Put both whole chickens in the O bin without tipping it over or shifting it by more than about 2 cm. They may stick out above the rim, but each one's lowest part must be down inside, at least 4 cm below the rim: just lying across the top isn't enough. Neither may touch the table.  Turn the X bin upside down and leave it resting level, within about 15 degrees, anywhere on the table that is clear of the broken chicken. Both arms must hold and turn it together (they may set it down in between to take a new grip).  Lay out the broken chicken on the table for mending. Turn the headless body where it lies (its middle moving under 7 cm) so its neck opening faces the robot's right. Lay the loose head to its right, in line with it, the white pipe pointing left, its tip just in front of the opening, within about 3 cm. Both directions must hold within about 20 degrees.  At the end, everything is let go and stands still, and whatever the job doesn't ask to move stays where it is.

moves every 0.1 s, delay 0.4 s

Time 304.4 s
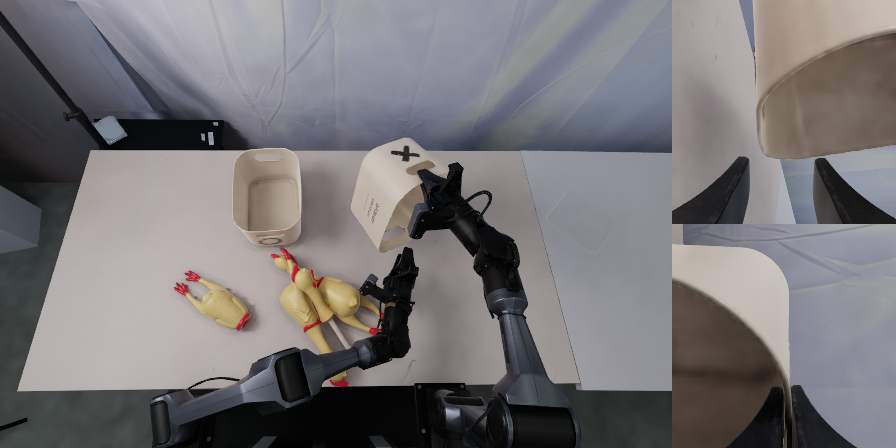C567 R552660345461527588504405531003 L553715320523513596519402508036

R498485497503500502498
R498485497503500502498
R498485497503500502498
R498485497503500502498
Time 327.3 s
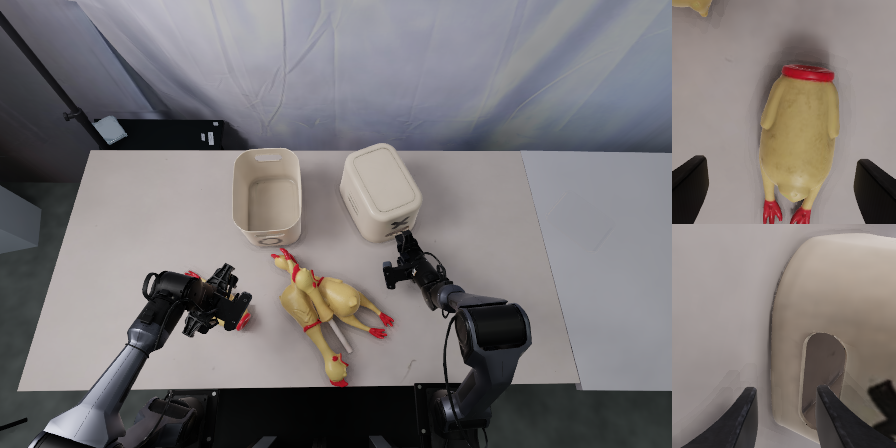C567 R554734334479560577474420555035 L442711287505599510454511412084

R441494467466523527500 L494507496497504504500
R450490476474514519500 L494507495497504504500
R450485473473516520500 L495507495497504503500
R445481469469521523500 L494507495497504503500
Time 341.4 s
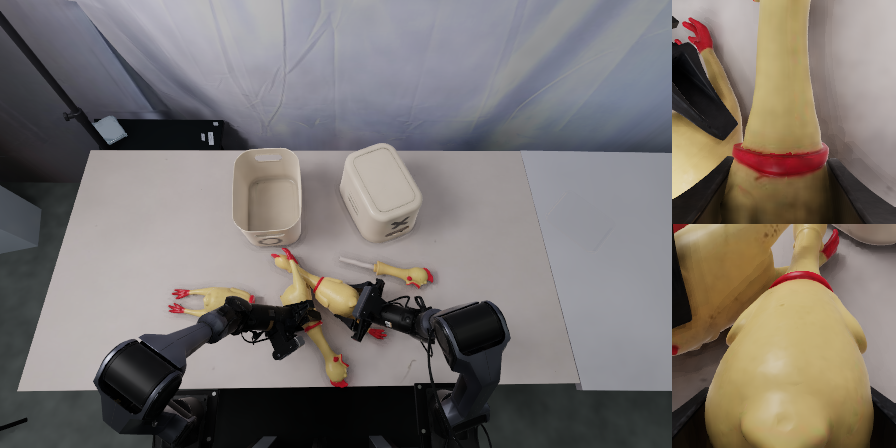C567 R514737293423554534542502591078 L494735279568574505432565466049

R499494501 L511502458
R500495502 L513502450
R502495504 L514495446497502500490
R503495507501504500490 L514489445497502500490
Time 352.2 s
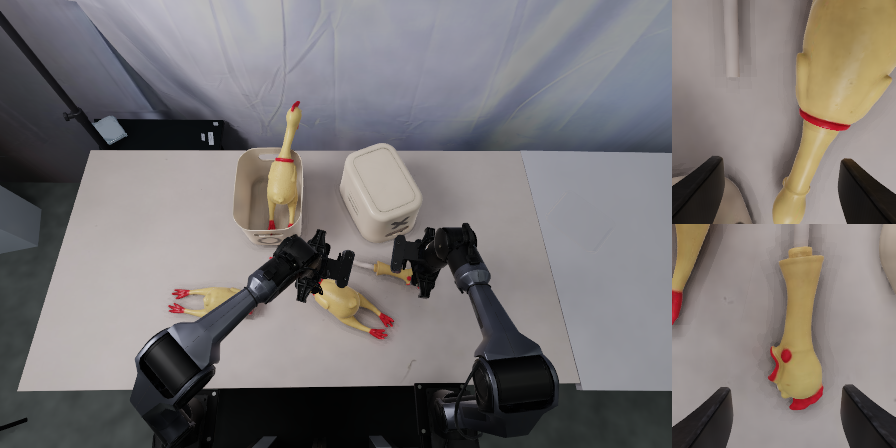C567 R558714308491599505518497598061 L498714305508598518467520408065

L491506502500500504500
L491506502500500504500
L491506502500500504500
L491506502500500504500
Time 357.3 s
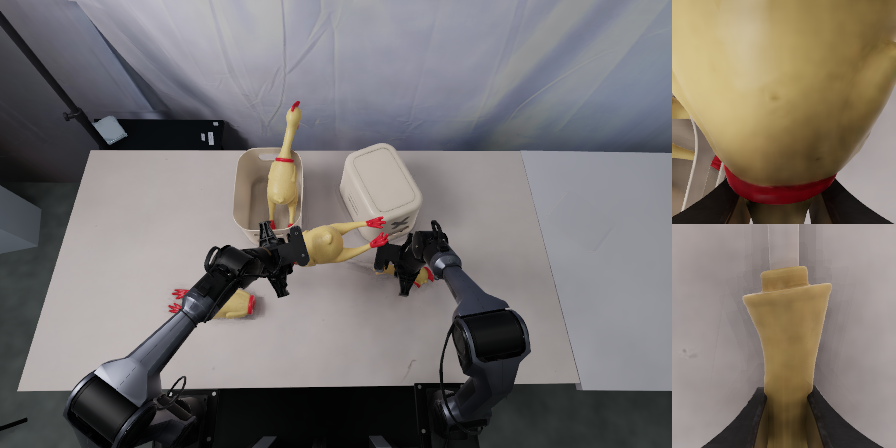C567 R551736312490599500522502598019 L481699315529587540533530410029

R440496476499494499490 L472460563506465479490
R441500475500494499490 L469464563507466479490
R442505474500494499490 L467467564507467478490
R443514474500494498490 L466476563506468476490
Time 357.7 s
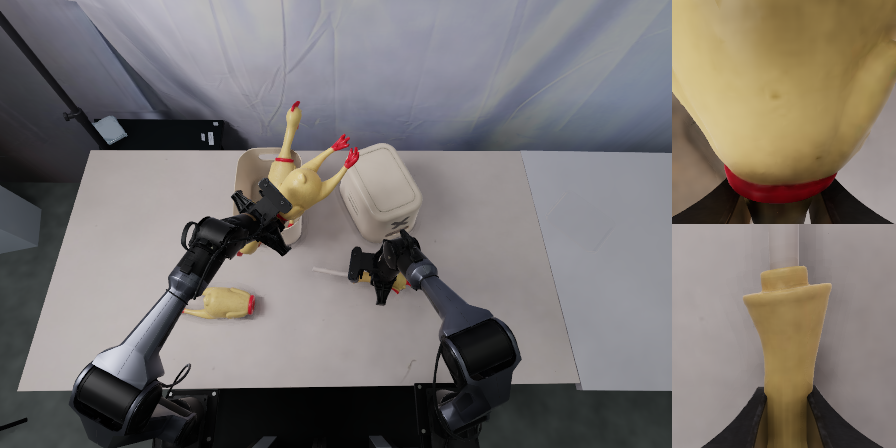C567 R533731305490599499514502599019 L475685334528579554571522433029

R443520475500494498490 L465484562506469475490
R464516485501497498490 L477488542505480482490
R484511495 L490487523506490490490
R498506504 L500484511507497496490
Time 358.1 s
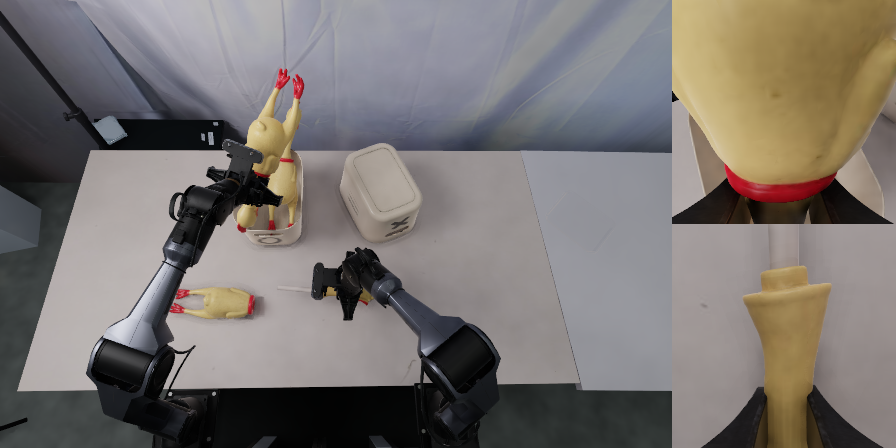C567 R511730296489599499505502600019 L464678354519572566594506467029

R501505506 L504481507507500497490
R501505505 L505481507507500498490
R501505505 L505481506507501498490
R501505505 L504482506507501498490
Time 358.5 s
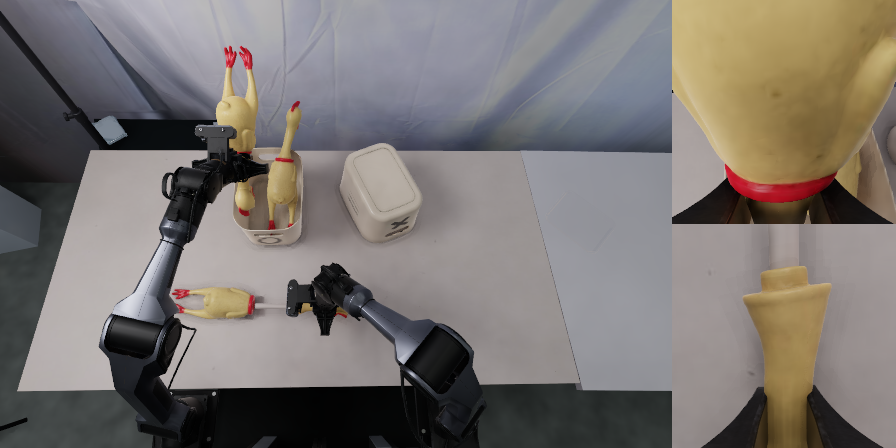C567 R500734289491600497500503600019 L454680365513571570599491490029

R501505505 L505483506507501498490
R501504504 L505483506507501498490
R501503503 L504483506506500498490
R501501502 L504484506506500498490
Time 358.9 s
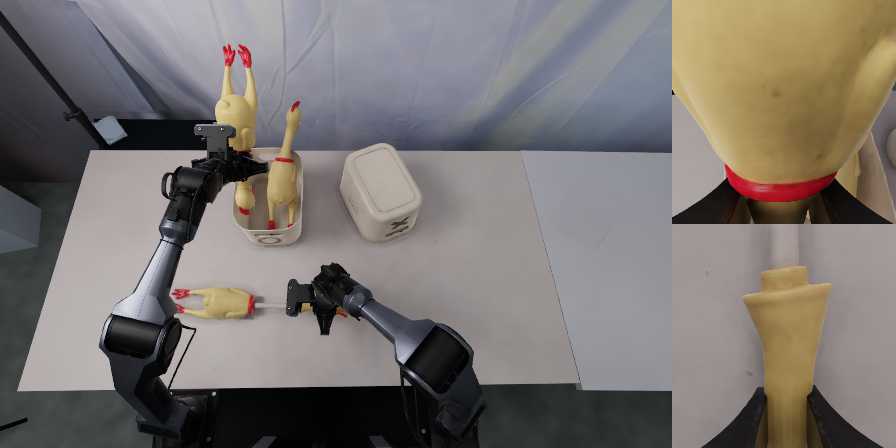C567 R500734289492600497500503600019 L454679366513570570599491491029

L504484505506501498490
L504484505506501498490
L505484505506501498490
L505484505506501498490
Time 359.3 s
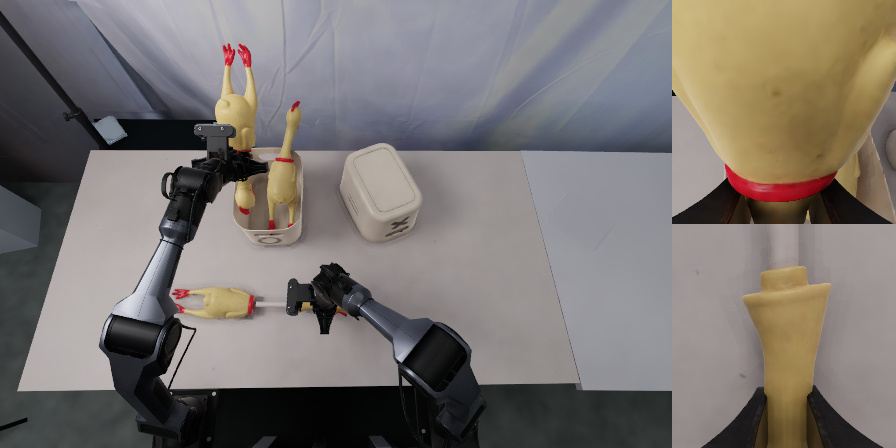C567 R500735290492600498500502600019 L454679366513570570599491490029

L505484505506501498490
L505484505506500498490
L505484505506501498490
L504484505506501498490
L505485505506501498490
L505484505506501498490
L505484505506500498490
L504484505506500498490
L504484505506501498490
L505484505506501498490
R497508500499501500490 L505501507504497502490
R494516501498503500490 L506518509503492506490
R494516501499503500490 L507532510502490508490
R495512500 L509539510501490509490
R495505499500501501537 L508538508502493506490
R496502498499500501537 L508534506503495504490
R497501497499500500528 L508529504505498501490
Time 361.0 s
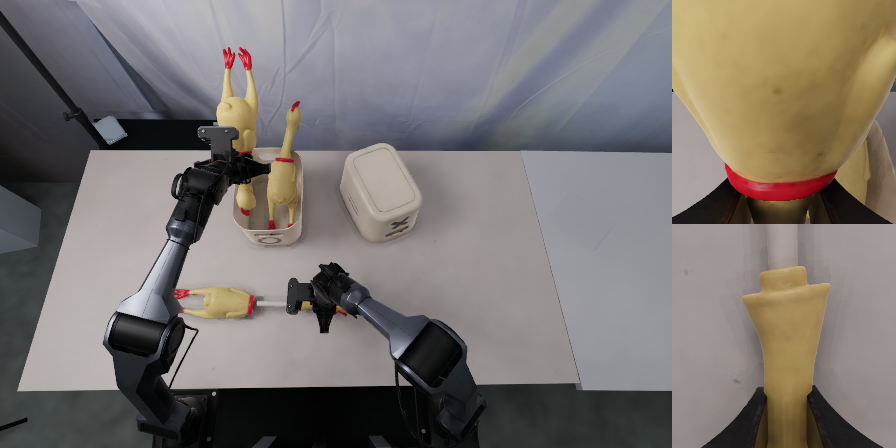C567 R500738291493600498502502600019 L454684366506571570600495496029

R497501496499500500508 L509526503507500500490
R500481496 L511525502508502498490
R502461496 L512525501508503497490
R515450496499504501500 L512518502507503497490
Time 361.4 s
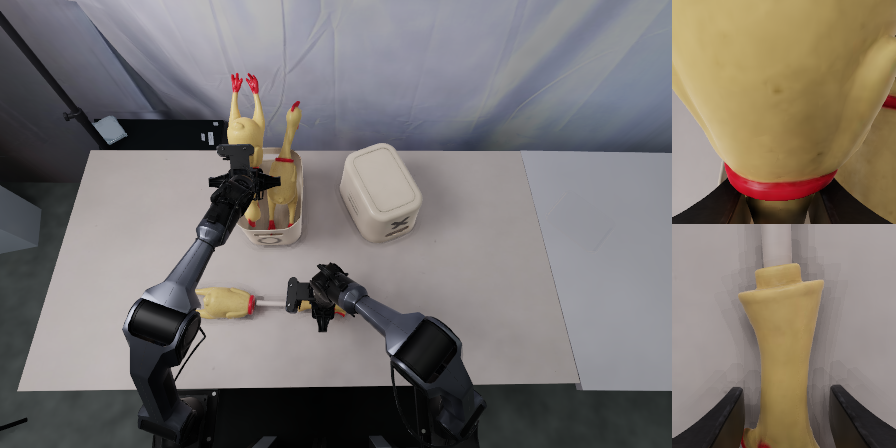C567 R500740292493600498504502600051 L454701366491574567600506506029

R528448497500509501500 L512510503505503497490
R544459497500514500500 L512500504505503497524
R554471495499518499500 L512494505504503498524
R560478493498519499500 L511491505504503498519
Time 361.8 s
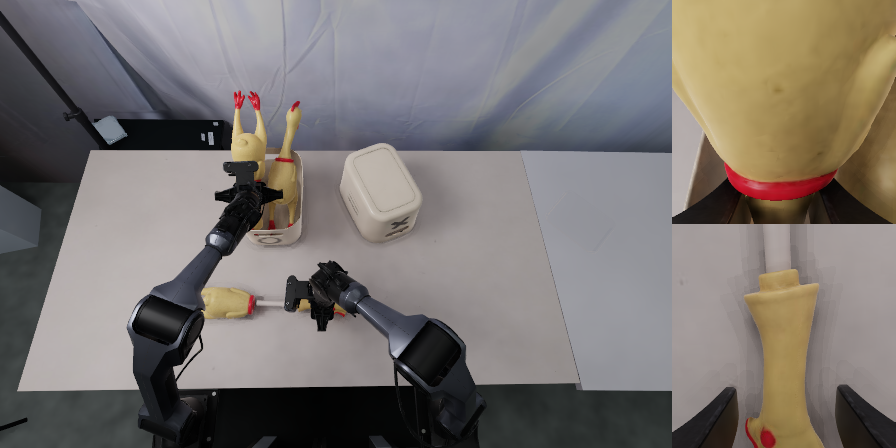C567 R500734292492600499504502600054 L453713365489572569599507508028

R560480493498520499500 L510492504503503498500
R559480493499520499500 L510470494503503498500
R558480493499520500500 L511448484503503498500
R539487493499513500500 L503436472503502498510
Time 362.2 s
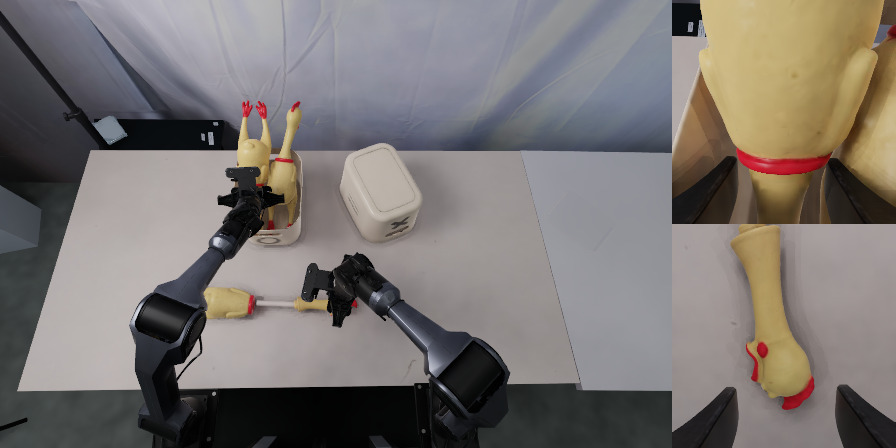C567 R512720293490599502521500598054 L454716365490570570599506508050

R520494493498506499500 L494436463502500497510
R507499493 L475454454499498498505
R503500493 L459471447497497498500
R503500493 L450482443497496498500
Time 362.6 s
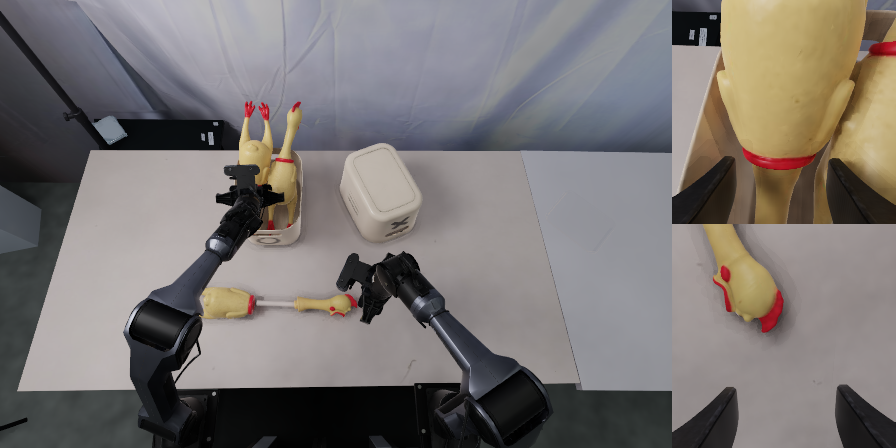C567 R531713293490599505543500590054 L455708362491569571600506507054

R502500494 L445485443498495499500
R502500494 L446484443499494498500
R502500494 L448483443499494497500
R502500494 L467487463500496497500
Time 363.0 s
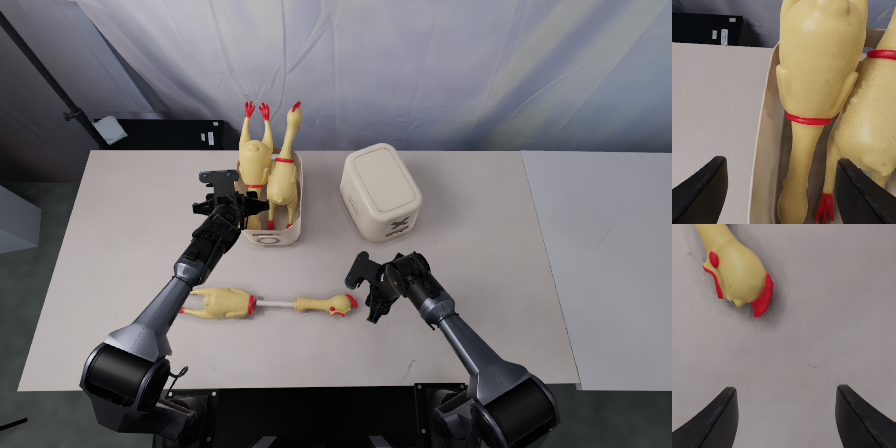C567 R534712293490599505545500589054 L446693346491571570599504509061

R502500494 L486492482
R502500495 L499495496
R501500496 L502495500
R501500498 L503494501
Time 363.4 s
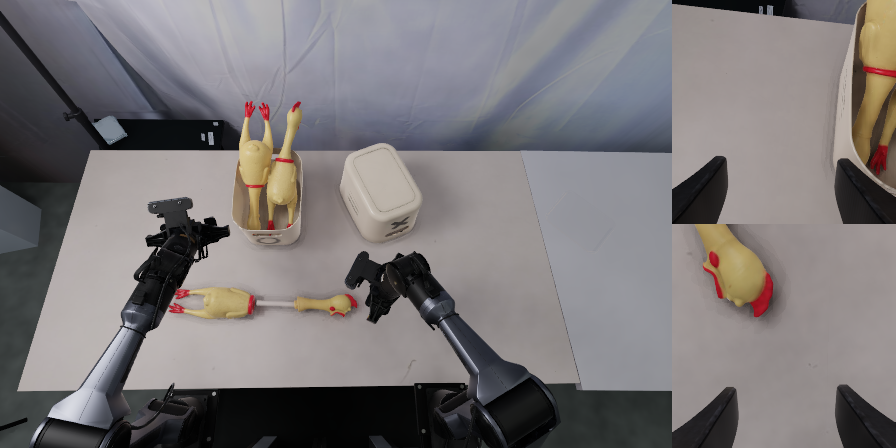C567 R534712293490599505546500589054 L427689327486573567598503517061

L503494501
L503494501
L503494501
L502495501
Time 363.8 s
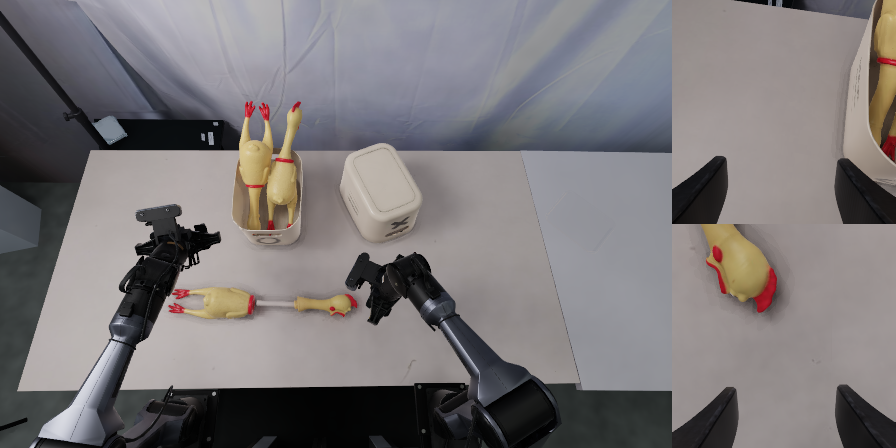C567 R534712292491600503546501589054 L425689324486574566598502518061

L502496501
L502497501
L501498502
L501498502
L501498502
L501498502
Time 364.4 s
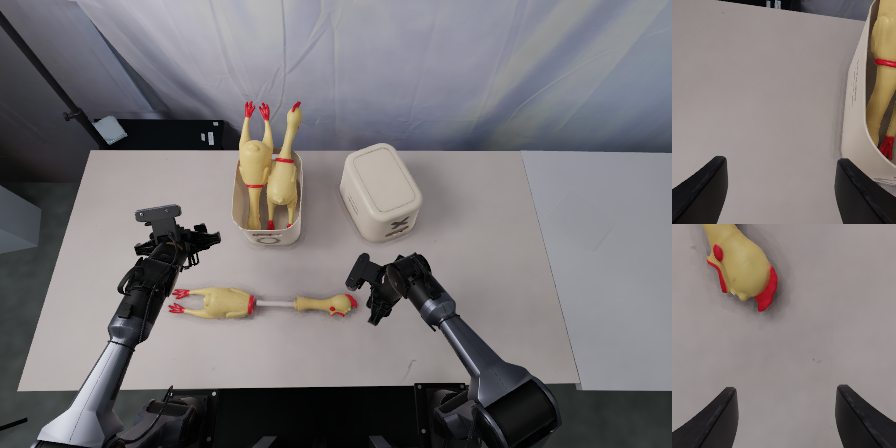C567 R534712292491600503545501589054 L425688324487573566598502518061

L501498502
L501498502
L501498502
L501498502
L501498502
L501498502
L501498502
L501498501
L501498501
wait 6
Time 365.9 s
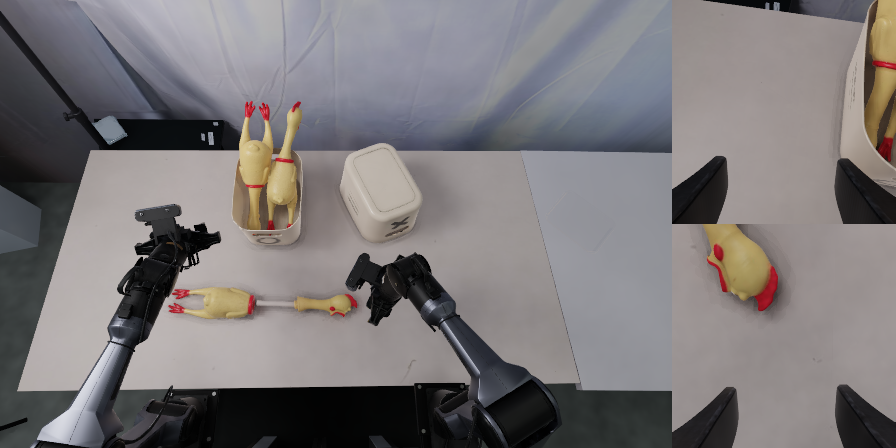C567 R534712292491600503545501589054 L426688324487573567598502518061

hold
hold
hold
hold
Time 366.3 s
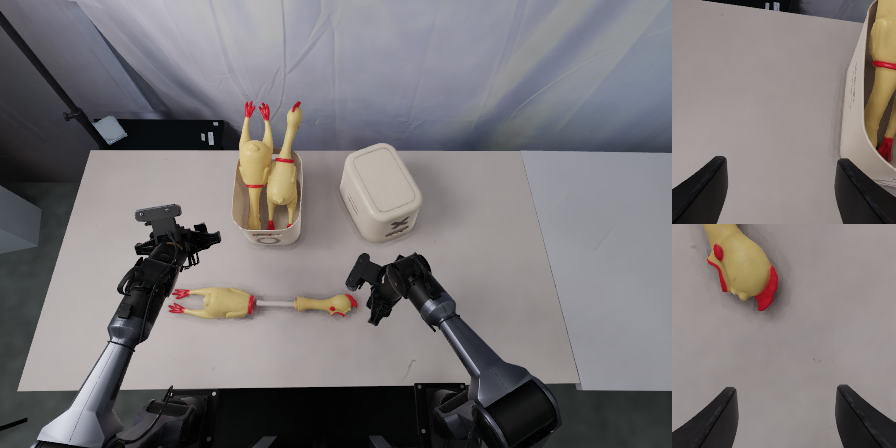C567 R534712292491600503545501589054 L426688324487573567598502518061

hold
hold
hold
hold
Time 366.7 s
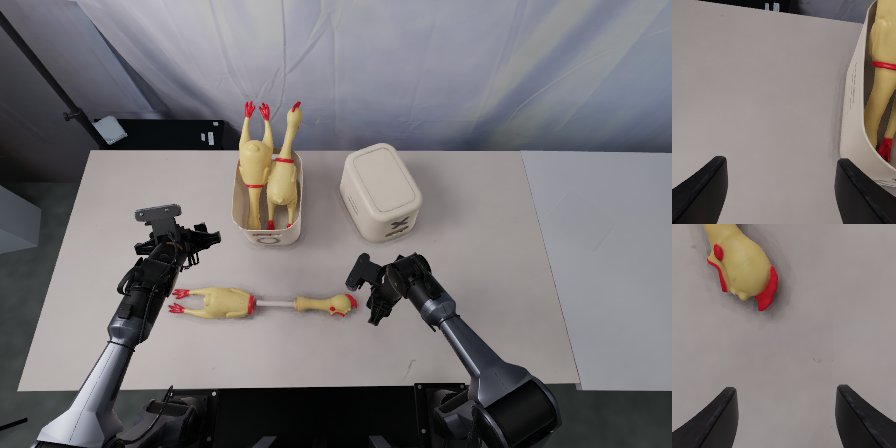C567 R534712292491600503545501589054 L426687324487573567598502518061

done
